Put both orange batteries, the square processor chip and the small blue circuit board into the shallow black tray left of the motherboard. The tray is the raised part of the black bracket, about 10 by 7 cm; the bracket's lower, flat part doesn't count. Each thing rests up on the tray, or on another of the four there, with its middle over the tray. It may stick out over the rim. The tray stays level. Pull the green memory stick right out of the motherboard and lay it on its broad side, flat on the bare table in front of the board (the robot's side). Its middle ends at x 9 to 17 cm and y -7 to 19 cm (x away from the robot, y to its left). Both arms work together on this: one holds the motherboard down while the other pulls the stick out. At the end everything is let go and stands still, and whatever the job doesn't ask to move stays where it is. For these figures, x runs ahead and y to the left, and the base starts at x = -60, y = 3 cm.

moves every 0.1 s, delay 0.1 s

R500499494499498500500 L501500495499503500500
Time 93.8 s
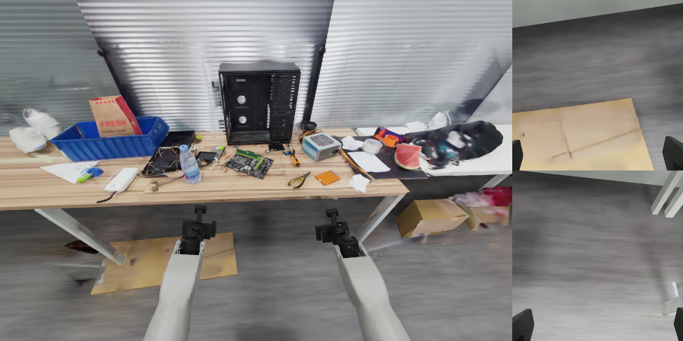C542 R581689364504562578599487505089e578655212 L438683364489561579599516501089e448655212 E500542

R499497490499495499500 L500503488497505501500
R500496476497489499500 L501502476496510502500
R503497463494485498500 L501504465494515503500
R506492448492480496500 L505503453491521504500
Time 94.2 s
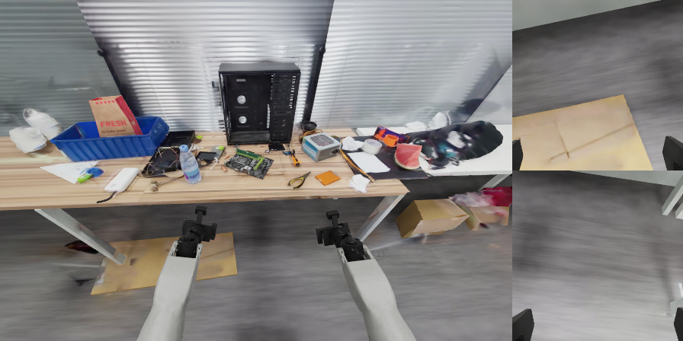C542 R579687356494565576598488518089e586654207 L441682358500563578598517486089e439653208 E500542

R507487441491477495500 L508499447489525505500
R506480433490472495500e589463461 L517492444489529505500e422468474
R506475424488468495500e599450462 L526488439488532505500e417461480
R506472414487464495500e608436463 L532486434487536506500e413454487
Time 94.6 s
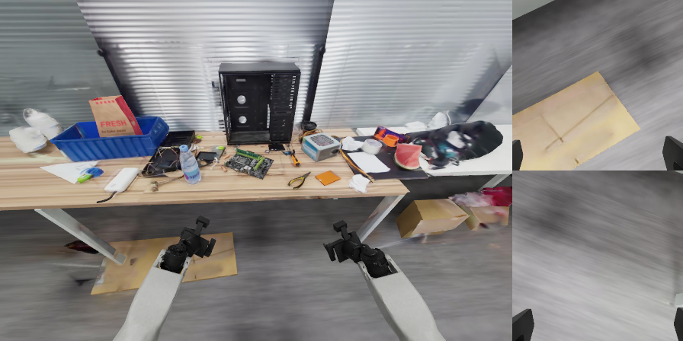C542 R581683340480572567590487541089e607647196 L447679343518571568589518458089e419646200 E500542

R506468404485460495500e616421465 L536484428486539506500e410446496
R505465394483456494500e619407468 L539483422484543507500e408440505
R506461387482453494500e621393473 L542481416483546507500e409434514
R503461387482452494500e613389478 L543480412482548508500e413431524
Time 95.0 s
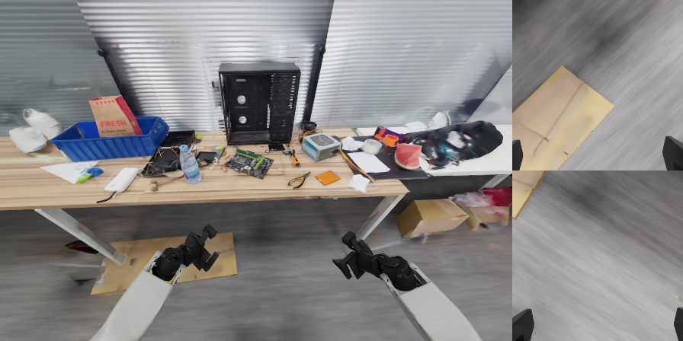C542 R582679325469577556580489559089e625636189 L455676331533577555574516434089e403638198 E500542

R501462387481452494500e605387484 L544478408482550508500e419430532
R498466397483457495500e590397489 L540479412483547508500e430435536
R497470409484462495500e576407494 L534477420485544508500e441442538
R495476427487469496500e558426499 L523482435488536507500e455453534
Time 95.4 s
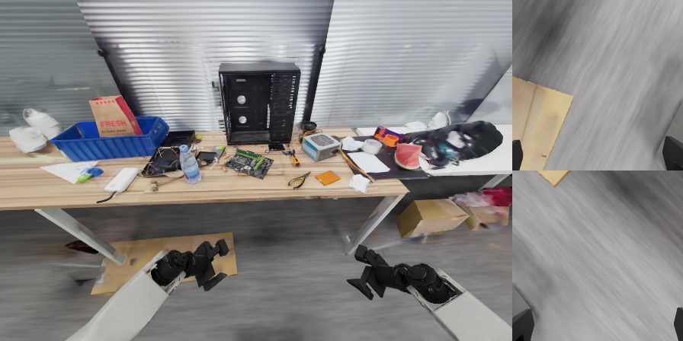C542 R585672306459583538560494580089e645618184 L470671309547584526540506409089e385624204 E500542

R495482446490477497500e542445502 L513486451491526506500e468465527
R496489465493485498500e526464503 L501491477496514504500e482479516
R498496485497493499500 L495496500500503502500
R499500498 L496501506
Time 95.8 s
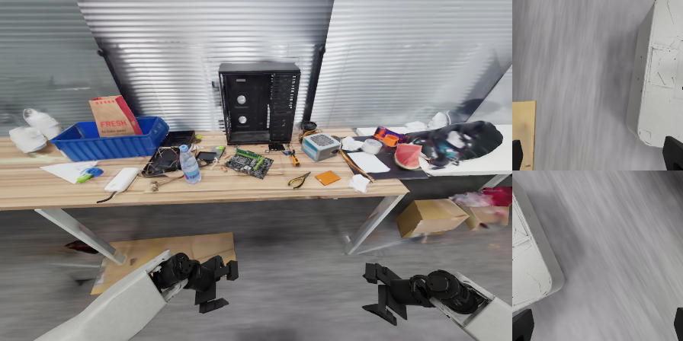C542 R584668292455587521543500591089e656604184 L475666296547588508515500401089e376615211 E500542

L497503502
L498503501
L498503502
L498503502
L498502501
L499502500
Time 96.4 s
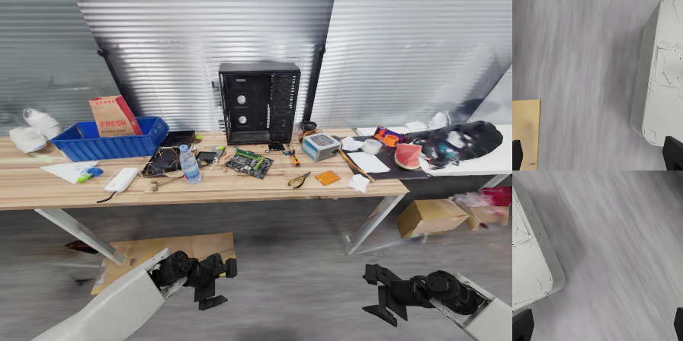C542 R584668292455587521542500591089e656603184 L474666297547588508516500401089e376615211 E500542

L499502501
L499502501
L499502501
L499502500
L499502500
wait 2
R500493500e500493499 L499494500e500493501
R500486500e500486499 L499487500e500486501
R501483499e499480499 L499482501e501480500
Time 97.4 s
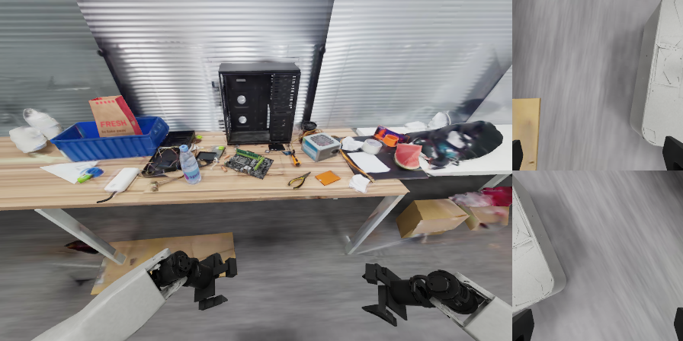C542 R583666292454586521542501591089e656602184 L474666297547588508517500401089e376613211 E500542

R500478500e498476499 L499478501e501475500
R500476500e499475499 L500476500e501475500
R500479499e498476499 L499478501e501476499
R501477500e498474499 L499477501e502474499
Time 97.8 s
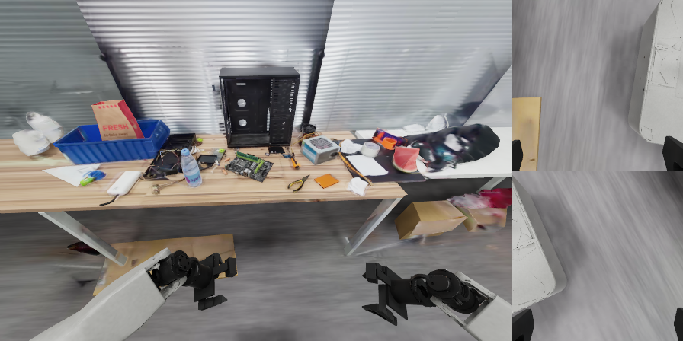C543 R583666289454586521543500590089e655603181 L474665295547588507516500401089e375614211 E500542

R501476500e498475499 L499476500e501474500
R501477500e499476499 L500477500e501476500
R500479499e498477499 L499479501e501477500
R500477500e498475499 L499477501e502475499
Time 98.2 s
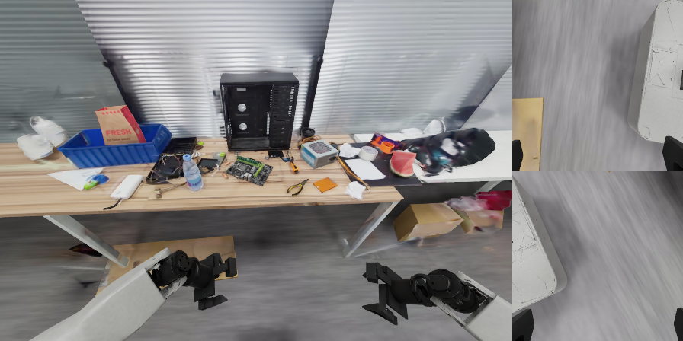C542 R585664292455587521542500591089e657600184 L475663297547588508517500401089e377612212 E500542

R500477500e499475499 L500476500e501475500
R501477500e499476499 L500477500e500476500
R501479499e499477499 L499478500e501476500
R501477500e498475499 L499477500e501474499
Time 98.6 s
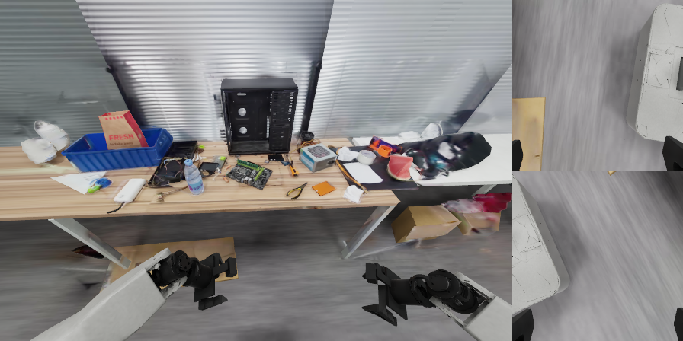C542 R586665288454586521542501591089e659602180 L477664293547588508517500401089e379613207 E500542

R501476501e499475499 L500476501e501475500
R501479500e498476499 L498478501e501476499
R501477500e498474499 L499476501e502474499
R500477499e498475499 L500476500e501474500
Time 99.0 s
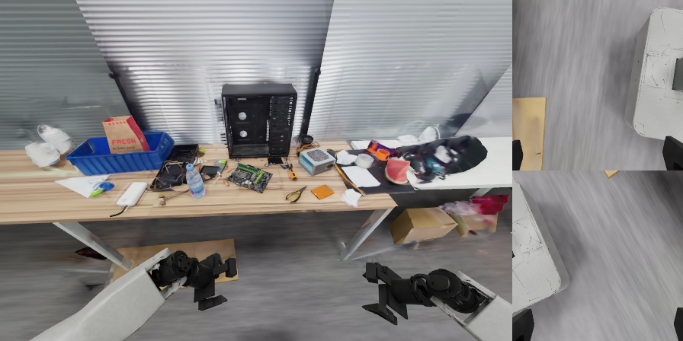C542 R586665293454587520541500591089e659602186 L476664297547588508518500402089e379613211 E500542

R501477500e499476499 L500477500e501476500
R501479500e498477499 L499478501e501476500
R500477500e498475499 L499477501e502474499
R500476500e499475499 L499476501e501475500
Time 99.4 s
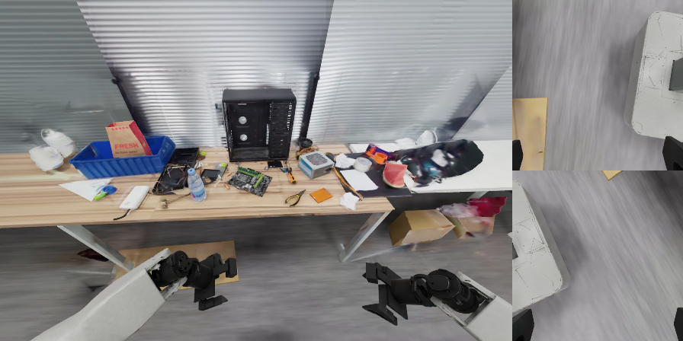C542 R583666289455587521543500590089e655602181 L474665295547588508516500401089e375613211 E500542

R500477500e499476499 L499477501e501476500
R501479499e499477499 L499478501e501477500
R501477500e498475499 L499477500e501475499
R500476500e499475499 L500476500e501475500
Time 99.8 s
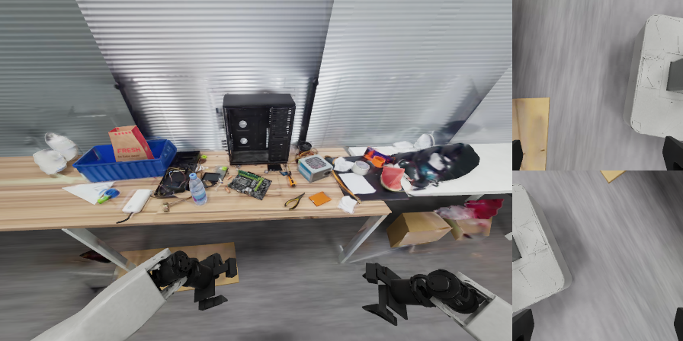C543 R585666293454586521542500591089e658602186 L475665297547588508517500402089e378614211 E500542

R500479500e498476499 L499478501e501476500
R501477500e498475499 L499477501e502474499
R500477499e498475499 L500475501e501474500
R501477500e499476499 L500476501e501476500
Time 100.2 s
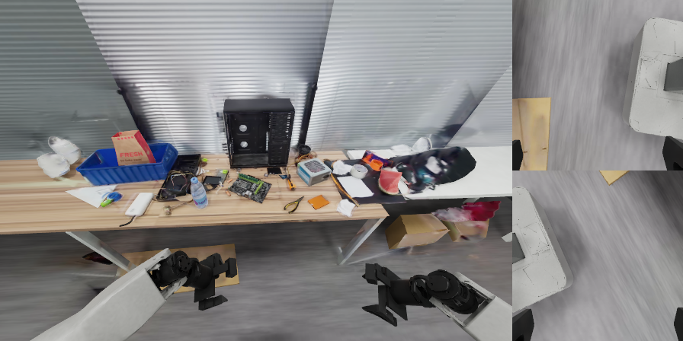C542 R586666291454587521542500591089e658602183 L477665296547588508517500401089e379613211 E500542

R501479500e499477499 L499479501e501476499
R501477500e498475499 L499477501e501474499
R500476500e499475499 L500476500e501474499
R500477500e499476499 L499477500e500476500
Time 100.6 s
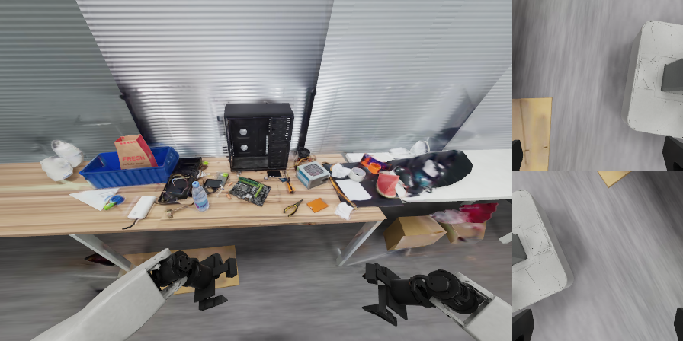C542 R584664291454587520541500591089e657601184 L475663296547588508517500402089e377612210 E500542

R500480500e500479499 L500479500e500479500
R501489499e499486499 L499488501e501486500
R501492500e499491499 L499492501e501491500
R501497500e499496499 L500496500e501496500
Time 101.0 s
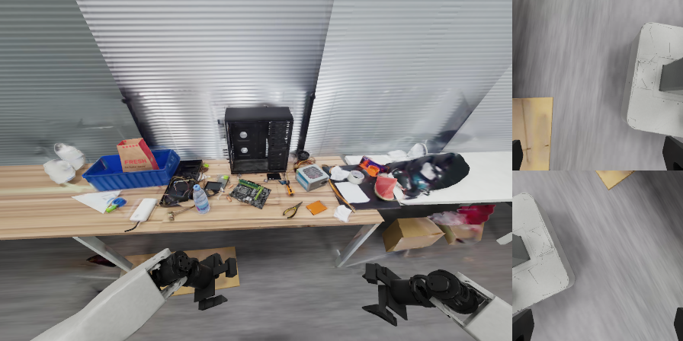C542 R584666289454586521543501590089e656602182 L474665295547588508516500401089e376613210 E500542

Re499498499 L500498500e501498500
Re499498499 Le501498500
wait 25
B505499500
B510497500
B514496500
B518495500
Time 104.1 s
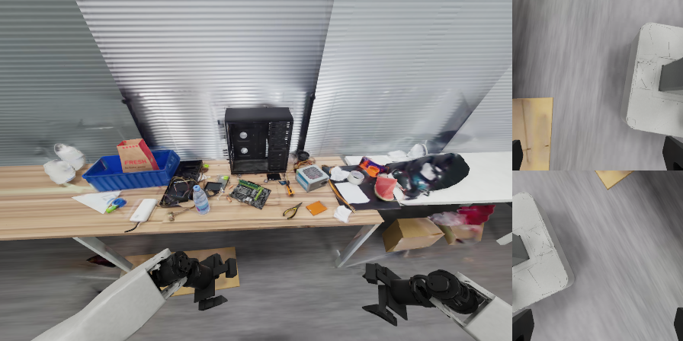C542 R583666290455587522543500590089e654603182 L473666297547588507515500401089e374614213 E500542

B519494500
B519494500
B519494500
B519494500
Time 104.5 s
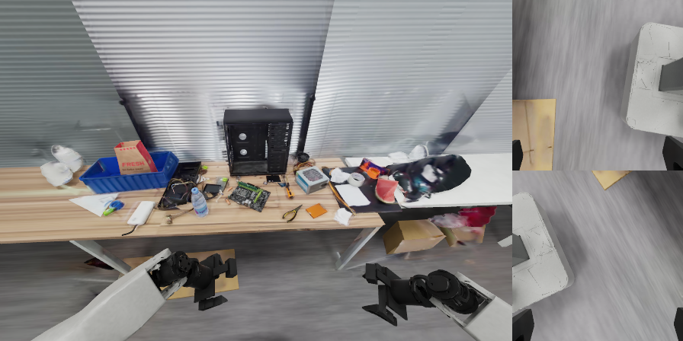C542 R584665293455587521542500591089e657602186 L475665298547588508517500401089e377613213 E500542

B519494500
L500498501 B519494500
B519494500
B519494500
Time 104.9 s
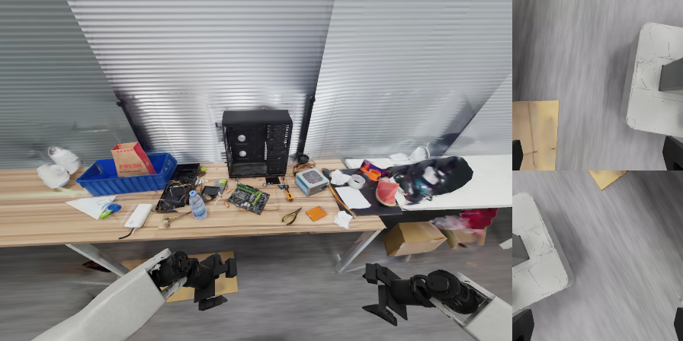C542 R583665297455587521542500591089e656601189 L473664301547588508517500401089e376612216 E500542

B519494500
B519494500
B519494500
B519494500
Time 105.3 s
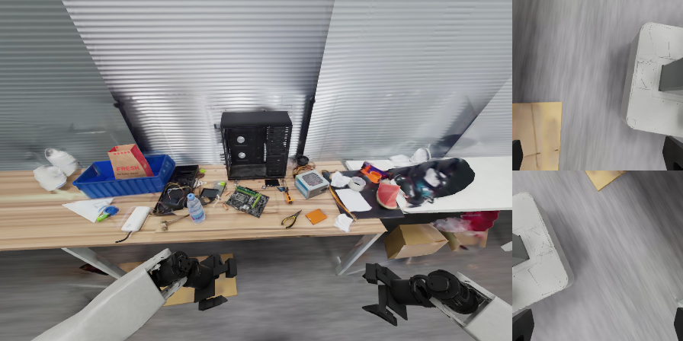C543 R586668292455587521542500591089e658604184 L476667297547588508517500401089e379615211 E500542

B519494500
B519494500
B519494500
B519494500
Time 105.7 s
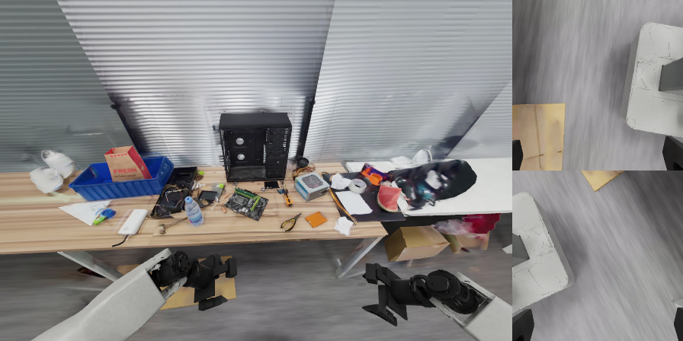C542 R586667294455587521542500591089e659604186 L476667298547588508517500401089e379615213 E500542

B519494500
B519494500
B519494500
B520494500
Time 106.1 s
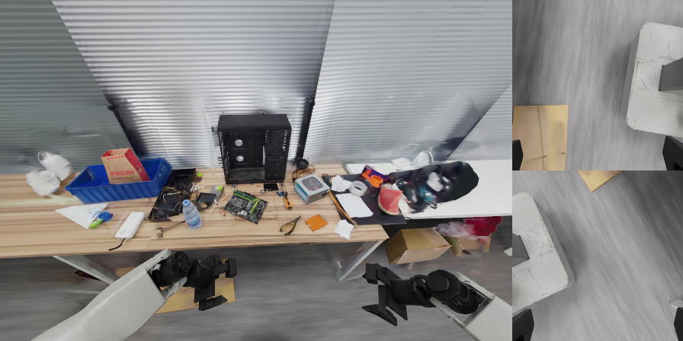C542 R587666292455587521543500590089e659603184 L478666298547588507516500401089e379614213 E500542

B520494500
B520494500
B519494500
B519494500
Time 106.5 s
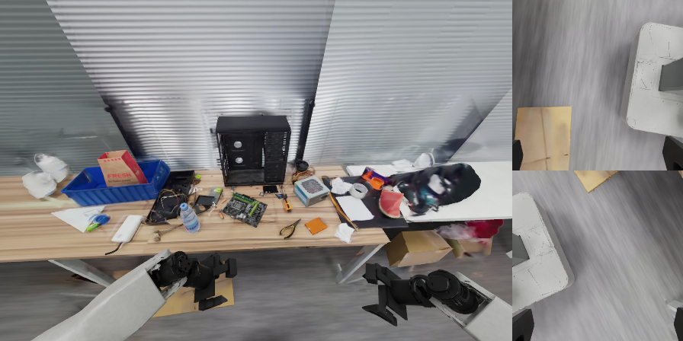C542 R583666296455587521542500591089e655603188 L474666301547588508517500401089e376614216 E500542

B519494500
B519494500
B519494501
B519494501
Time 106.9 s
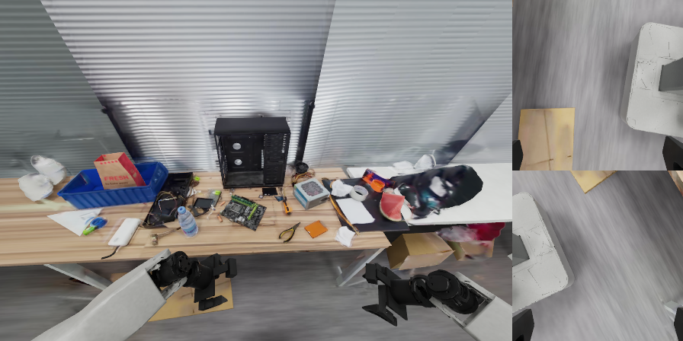C542 R585668294455587521543500590089e657604185 L476667299547588507516500401089e378615214 E500542

B519494500
B519494500
B519494500
B519493500
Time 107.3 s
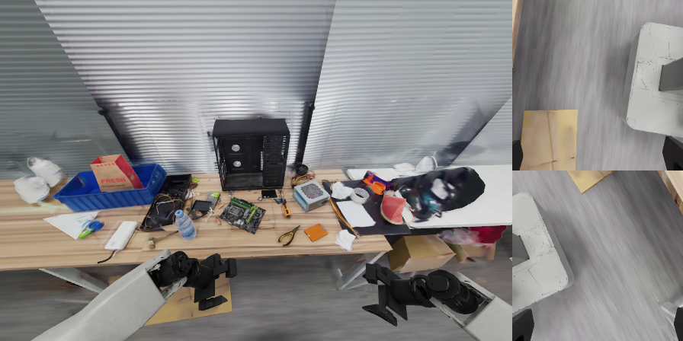C543 R585668291455587522544500590089e656604182 L476667298547588507515500401089e377615214 E500542

B519493500
B519494500
B519494500
B519494500
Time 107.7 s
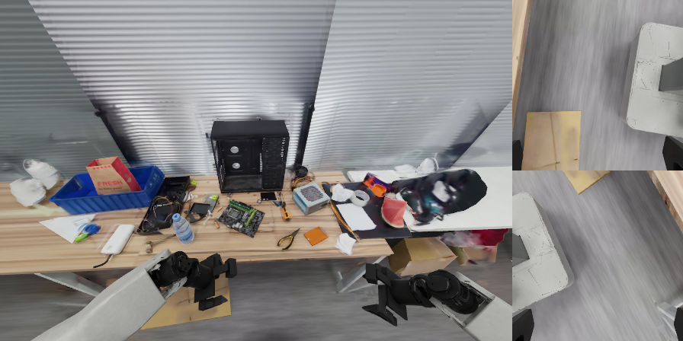C542 R584666293455587521542500591089e656602186 L474665298547588508517500401089e376613213 E500542

B519494500
B519494500
B519494500
B519494500
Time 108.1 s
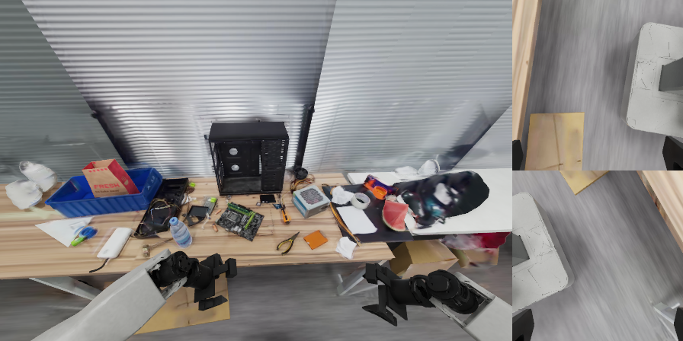C541 R591665291454587519539500592089e666601186 L481664293547588509520500402089e386612204 E500542

B519494500
B519494500
B520494500
B520494500
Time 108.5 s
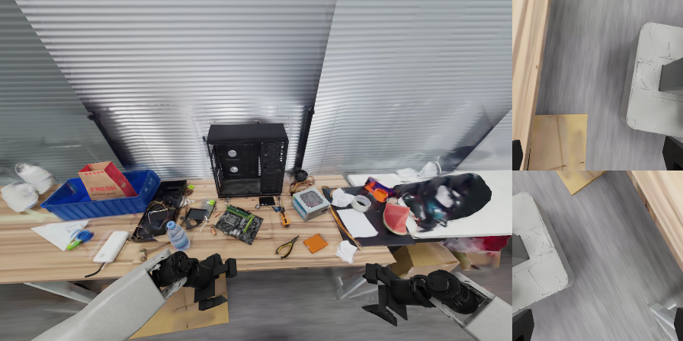C542 R584669295455587521543500590089e655605187 L474668300547588508516500401089e376616215 E500542

B520494500
B519494500
B519494500
B519494500
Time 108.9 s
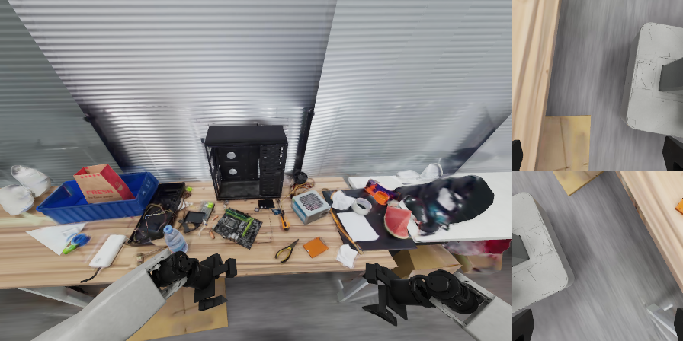C542 R585669291455587521542500591089e657605184 L475668296547588508517500401089e378616210 E500542

B519494500
B519494500
B519494500
B519494500
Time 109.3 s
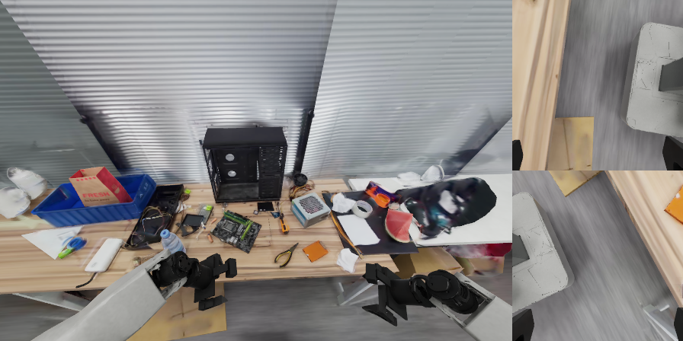C542 R584670292454587521541500591089e657606185 L474669296547588508518500402089e377617210 E500542

B519494500
B519494500
B519494500
B519493500
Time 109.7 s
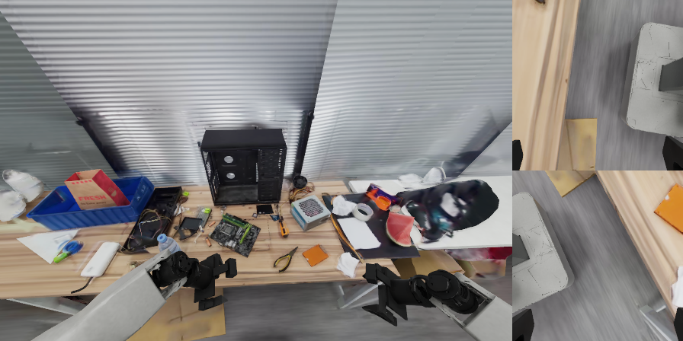C542 R584662293455587521542500591089e656598185 L474661298547588508516500401089e376609213 E500542

B519493500
B519494500
B519494500
B519494500
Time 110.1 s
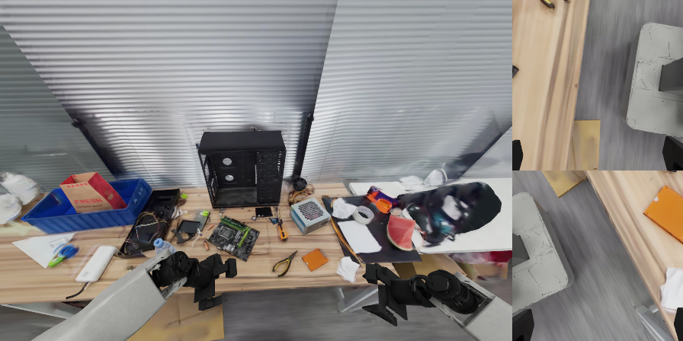C542 R585668294455587521542500591089e657604187 L475667299547588508517500401089e378615214 E500542

B519494500
B519494500
B519494500
B519494500
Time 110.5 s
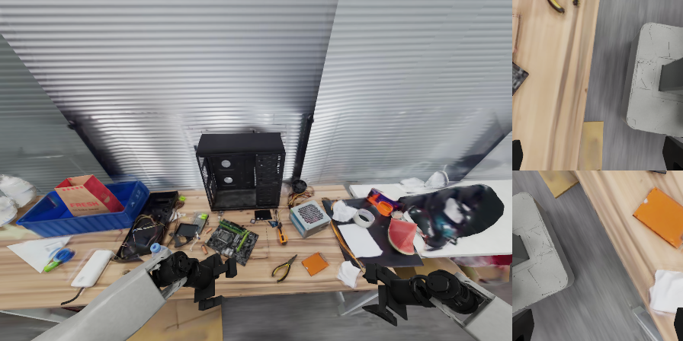C542 R589666293455587521542500591089e661602185 L479665297547588508517500401089e381613212 E500542

B519494500
B520494500
B520494500
B520494500
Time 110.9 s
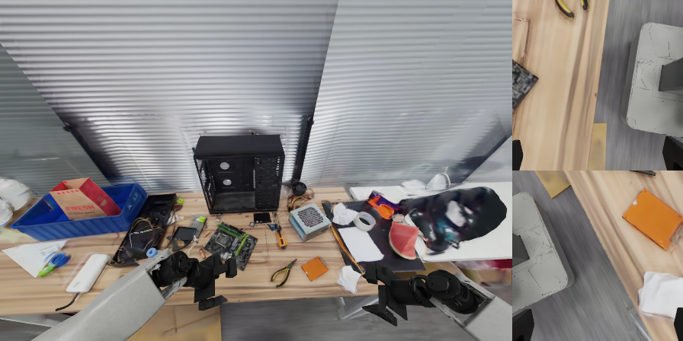C542 R585667292455587521542500591089e657603184 L475667296547588508517500401089e378614210 E500542

B519494500
B519494500
B519494500
B519494500
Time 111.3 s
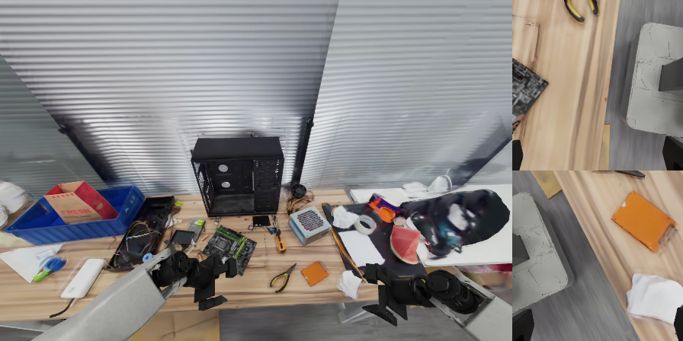C542 R586667291455587521542500591089e658603183 L476666296547588508517500401089e378614211 E500542

B519494500
B519494500
B519494500
B519494500
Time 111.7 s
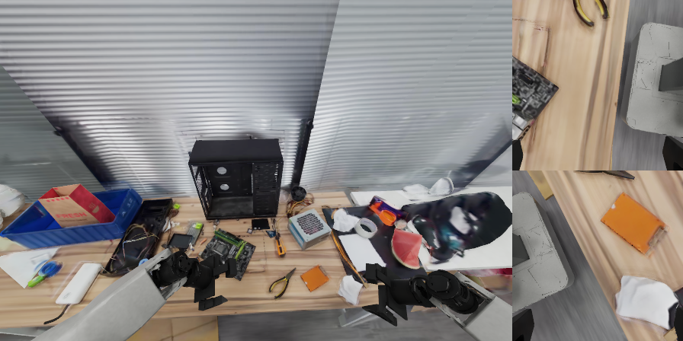C542 R587669290455587521543500590089e658605182 L477668296547588507516500401089e379616211 E500542

B519494500
B519494500
B519494500
B519493500
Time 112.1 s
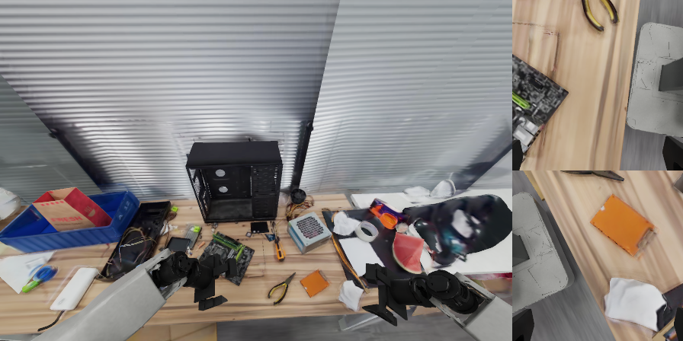C542 R584668293455587521542500591089e656604185 L474667298547588508517500401089e377615212 E500542

B519493500
B519494500
B515495500
B510497500
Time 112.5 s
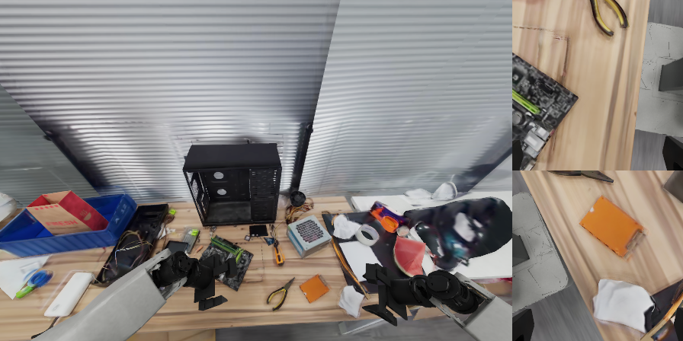C542 R584665293455587521542500591089e656602185 L475665298547588508517500401089e377613213 E500542

B505498500
hold
hold
hold
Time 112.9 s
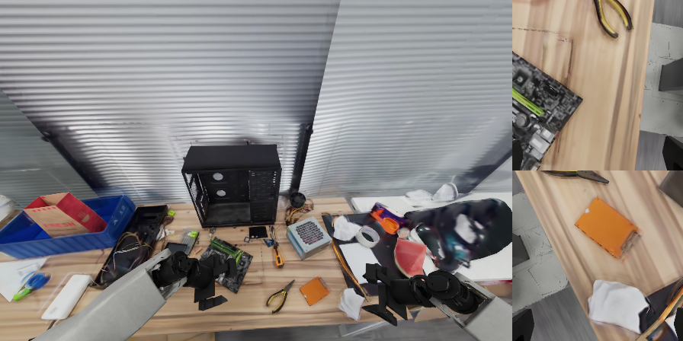C542 R583669293455587521542500591089e655606185 L473669298547588508517500401089e376617213 E500542

L503501504500501501468
L506504508500501502468
L513508519500503504481
L518511528501504505500
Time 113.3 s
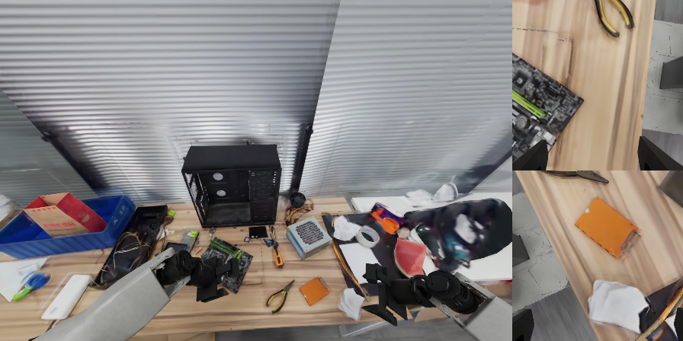C542 R583669293455587521542500591089e655606185 L475671299544589506515500401055e378619217 E500542

L526516542501506507500e531525551
L533519553502507508500e540528562
L540524561502508510500e549528573
L547529568501510512500e559526582
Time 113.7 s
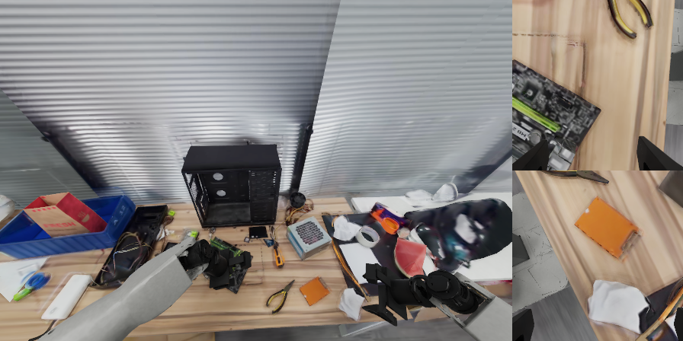C542 R583669293455587521542500591089e655606185 L481677308539592504509500400056e385625228 E500542

L553532575501511514500e568524589
L557535582502513515500e577520594
L562537587502514516500e586515597
L566538591502515517500e595509598
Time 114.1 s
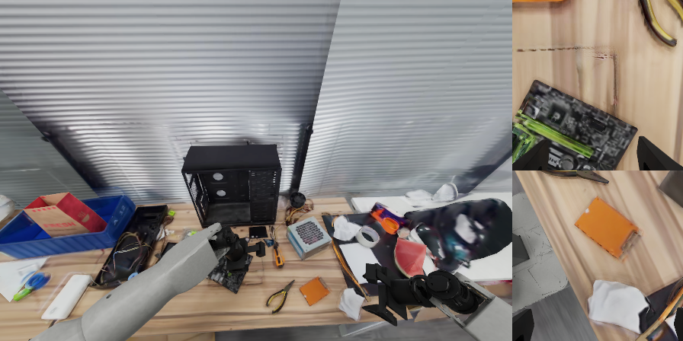C542 R583669293455587521542500591089e655606185 L491688324528596501501500400056e400632247 E500542

L566536591502515517500e600503595
L567533590502515517500e604497590
L560530581501513515500e598493578
L554529572501511513500e592491566
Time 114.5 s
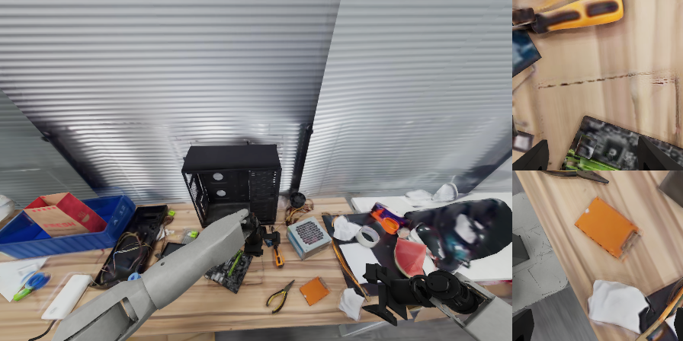C542 R583669293455587521542500591089e655606185 L504698342517598499491500400056e419635265 E500542

L543533555501509510500e577494547
L532537538501506507500e563498530
L521532522500503504500e544500515
L511524507e524502504
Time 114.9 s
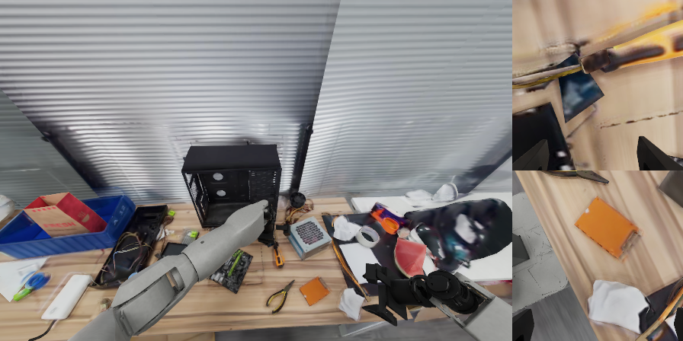C542 R583669293455587521542500591089e655606185 L514709358509600500484501401056e437634276 E500542

L502512498
L497504499
hold
hold
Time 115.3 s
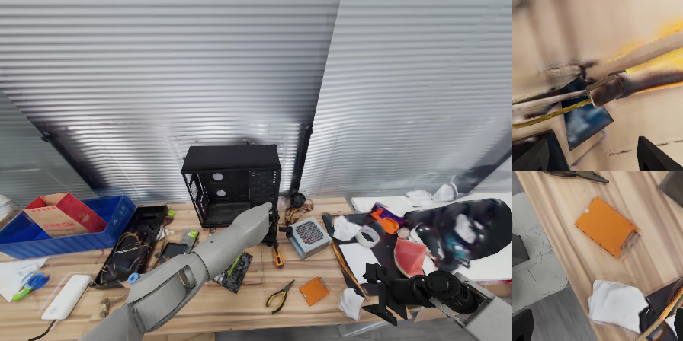C542 R583669293455587521542500591089e655606185 L515712356508600498483500401056e442635277 E500542

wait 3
L500503500500501500500
L501506501
L502510501500501500500
L504511500
L505510498
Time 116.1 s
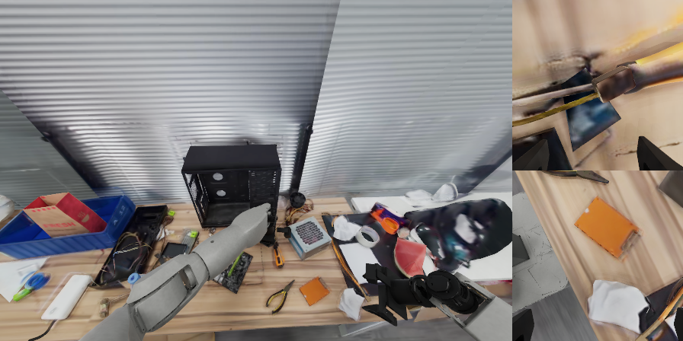C542 R583669293455587521542500591089e655606185 L514716358508600499482500402056e443635277 E500542

L505508497
L503504498
L503501499
L503499500
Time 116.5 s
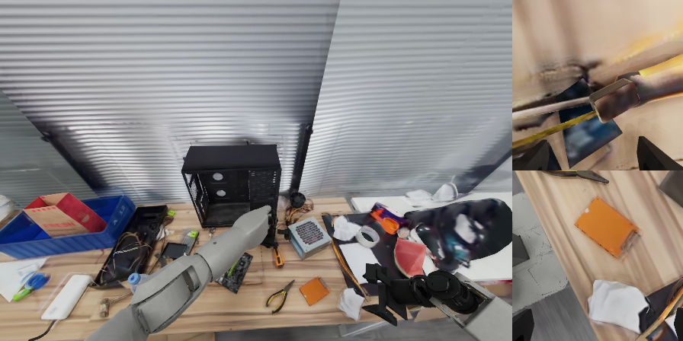C542 R583669293455587521542500591089e655606185 L514718357508600498482500402056e444636276 E500542

L503498499
L503497500
L503498500
L502498499
L503498499
L503498499
L502498500
L502498500
L503498499
L503498499
L502498500
L502498499
L503498500
L502498500
L503498499
L503498499
L503498500
L502498500
L503498499
L503498499
L503498500
L502498499
L506501500
L508504500
L508506499
